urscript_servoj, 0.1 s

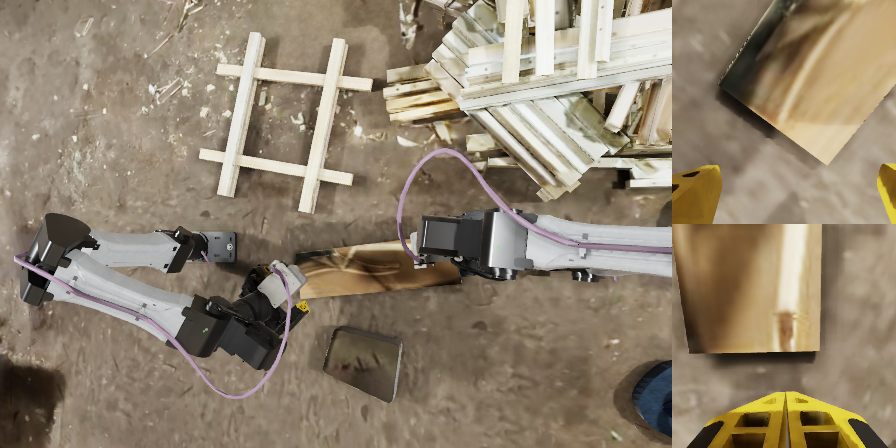R joints 85 65 40 -53 -3 -13, 10 -195 71, -3 22 -98, 99 14 0, 0. L joints -120 88 55 -54 -18 -74, -85 147 67, 24 -21 -95, -70 -71 -3, 77. Camera 4 -199 883, 5 29 -96, 1 -96 -29
servoj([1.4787, 1.1293, 0.6965, -0.9200, -0.0507, -0.2205]) # right
rq_move(255) # right
servoj([-2.0906, 1.5275, 0.9643, -0.9409, -0.3181, -1.2925]) # left
rq_move(47) # left

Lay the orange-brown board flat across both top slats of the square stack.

servoj([1.4858, 1.1186, 0.6660, -0.8664, -0.0506, -0.2070]) # right
servoj([-2.0923, 1.5479, 0.9578, -0.8898, -0.3130, -1.2867]) # left
rq_move(51) # left
